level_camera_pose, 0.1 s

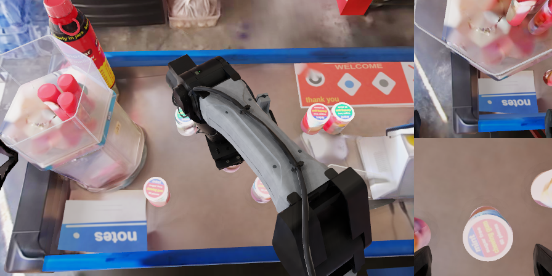R 52 604 260, 29 95 8, 28 0 -96, 80. L -320 395 150, -1 88 47, 100 1 0, 98. Camera 711, 0 91 41, 100 0 0
R513651315529595508528500404080 L420599287499588547600501500098

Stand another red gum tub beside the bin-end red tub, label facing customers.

R513660313525597508530500405080
